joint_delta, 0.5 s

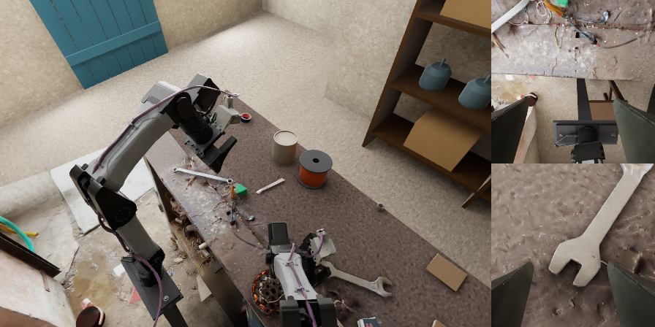R joints 52 139 101 -34 67 71, 415 -10 14, 80 -47 -37, -51 -86 -1, 76. L joints 11 86 109 -87 5 10, 279 357 288, 45 0 -89, -1 -100 0, 87. Camera -4 -133 845, 45 53 -72, 76 -65 0

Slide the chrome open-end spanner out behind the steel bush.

R491506497507493495501
